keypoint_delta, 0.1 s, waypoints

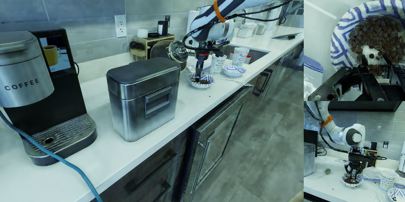R 260 370 810, 2 100 -1, -33 0 -94, 30. Camera 401, 1 54 84, 100 -2 0

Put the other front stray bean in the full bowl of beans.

R502462490498500495501500503
